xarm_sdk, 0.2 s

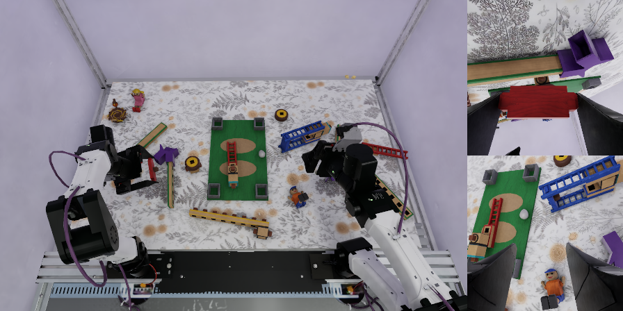R 277 -211 188, 88 29 -38, 17 -93 -33, 56. L 282 293 84, 28 -26 -93, 95 22 22, 83. Camera -169 11 944, 51 1 -86, 1 -100 -1
right.set_servo_cartesian([276.8, -211.2, 188.4, -139.1, -60.2, -26.7])
right.set_gripper_position(521)
left.set_servo_cartesian([281.7, 292.7, 84.1, 166.4, 17.8, 99.1])
left.set_gripper_position(780)

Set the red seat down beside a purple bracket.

right.set_servo_cartesian([268.0, -249.7, 167.5, -155.1, -54.8, -14.2])
right.set_gripper_position(528)
left.set_servo_cartesian([280.1, 308.4, 70.9, 172.8, 16.9, 109.1])
left.set_gripper_position(399)
